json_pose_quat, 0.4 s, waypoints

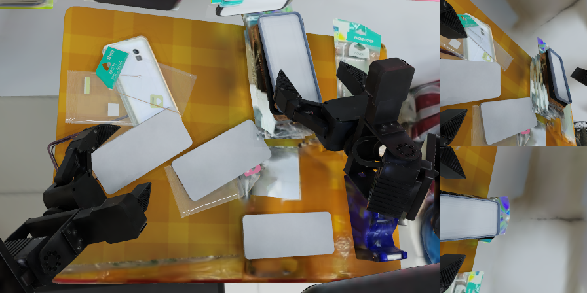R 433 -174 132, 78 13 -62, 16 -99 0, 97. L 314 88 65, 62 -57 -54, -79 -49 -38, 93. Camera 154 194 903, 19 -27 -94, -6 -96 27
{"right": {"position": [0.433, -0.174, 0.132], "rotation": [0.038, -0.896, -0.072, -0.437], "gripper": 0.097}, "left": {"position": [0.314, 0.088, 0.065], "rotation": [0.067, 0.721, -0.500, 0.474], "gripper": 0.093}}

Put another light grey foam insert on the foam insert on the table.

{"right": {"rotation": [0.036, -0.896, -0.074, -0.436]}, "left": {"position": [0.328, 0.065, 0.033], "rotation": [0.071, 0.725, -0.496, 0.472], "gripper": 0.089}}
